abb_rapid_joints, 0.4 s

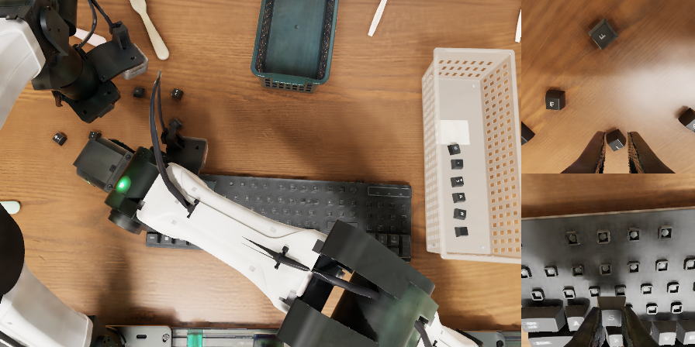R joints 62 129 102 -60 3 67, 223 134 49, 7 1 -100, -10 -99 -2, 14. L joints 2 115 86 -58 1 52, 385 274 74, 4 0 -100, -74 -67 -3, 16. Camera 133 3 719, 21 2 -98, 1 -100 -2
T_ROB_R: MoveAbsJ [62.0,129.1,102.0,-59.8,3.4,67.2], vmax, fine, tool0;
T_ROB_R: g_MoveTo 13.9;
T_ROB_L: MoveAbsJ [2.4,115.1,86.4,-58.1,0.8,51.8], vmax, fine, tool0;
T_ROB_L: g_MoveTo 15.9;

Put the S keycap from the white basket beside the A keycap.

T_ROB_R: MoveAbsJ [64.3,130.2,101.7,-59.2,3.4,66.8], vmax, fine, tool0;
T_ROB_R: g_MoveTo 7.6;
T_ROB_L: g_MoveTo 15.8;
